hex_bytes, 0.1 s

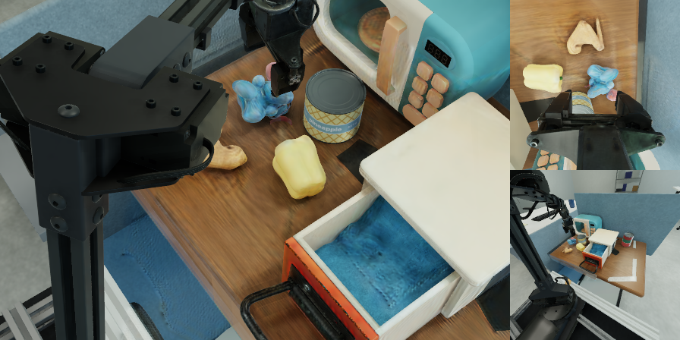R 12 482 460, -8 99 15, -48 -16 86, 51. Camera 593, 0 82 57, 100 0 0

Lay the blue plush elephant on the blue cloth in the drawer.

7E581D8088097F485A000
